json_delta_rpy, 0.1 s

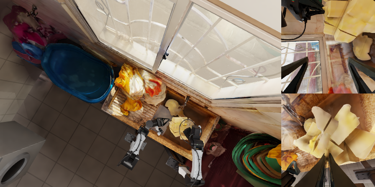R 329 -88 393, 18 11 -98, -43 -88 -18, 9. L 321 109 393, 69 -70 -20, -14 14 -98, 98. Camera 330 362 1678, 6 3 -100, 49 -87 0

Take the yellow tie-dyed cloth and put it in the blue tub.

{"right": {"position": {"x": 0.5, "y": 0.9, "z": 3.5}, "rotation": {"roll": 0.2, "pitch": -0.5, "yaw": 0.6}, "grip": 0.00}, "left": {"position": {"x": 0.0, "y": 0.3, "z": -0.4}, "rotation": {"roll": 0.0, "pitch": 0.1, "yaw": -0.1}}}
